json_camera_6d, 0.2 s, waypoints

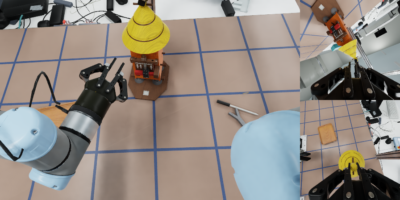R -23 -301 570, -29 35 89, 15 -90 41, 23. L -91 -96 530, 35 -81 48, -82 -51 -26, 21. Camera 798, -5 -42 -91
{"right": {"position": [-0.023, -0.301, 0.570], "rotation": [-0.946, -0.253, -0.204, 0.152, -0.900, 0.408], "gripper": 0.023}, "left": {"position": [-0.091, -0.096, 0.530], "rotation": [-0.454, 0.301, 0.838, -0.819, -0.510, -0.261], "gripper": 0.021}}

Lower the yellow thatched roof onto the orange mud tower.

{"right": {"position": [-0.021, -0.300, 0.573], "rotation": [-0.946, -0.253, -0.205, 0.153, -0.901, 0.406], "gripper": 0.000}, "left": {"position": [-0.091, -0.096, 0.530], "rotation": [-0.454, 0.301, 0.838, -0.819, -0.511, -0.261], "gripper": 0.021}}
